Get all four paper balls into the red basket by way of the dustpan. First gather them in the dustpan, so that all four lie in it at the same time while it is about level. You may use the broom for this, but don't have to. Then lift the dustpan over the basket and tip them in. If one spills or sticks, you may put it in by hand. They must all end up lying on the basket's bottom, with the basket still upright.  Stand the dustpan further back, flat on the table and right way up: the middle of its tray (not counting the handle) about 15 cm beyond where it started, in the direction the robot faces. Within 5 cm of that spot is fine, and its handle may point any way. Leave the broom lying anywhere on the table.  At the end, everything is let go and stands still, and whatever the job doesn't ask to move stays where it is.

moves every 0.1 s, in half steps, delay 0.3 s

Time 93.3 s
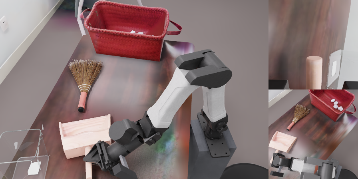C547 R459700354422553467447416490017

R500502500496502499540
R500502500496500499540
R500502500498500499540
R498494499499498502519
R498494499
R498496499
R498496499
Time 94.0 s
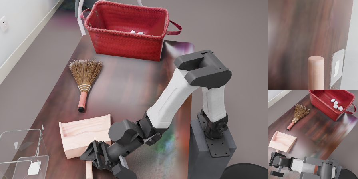C547 R460701354423554467445417491062

R513484504
R528472509
R553450520
R567428527
R563410525497498508500
R557408525497498509500
R547426522497500508500
R540442520498500506500
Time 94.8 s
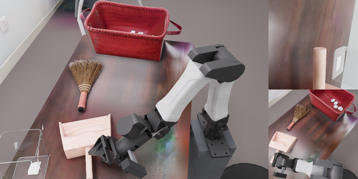C547 R468696357425557468443419490062

R525466515
R515484511
R509496509
R509498509
R510498508
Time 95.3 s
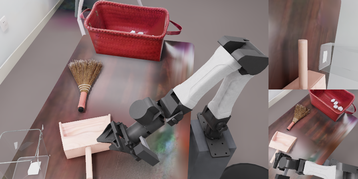C547 R475683359423554467446417491062

R510498508
R508496507
R504496506
hold
hold
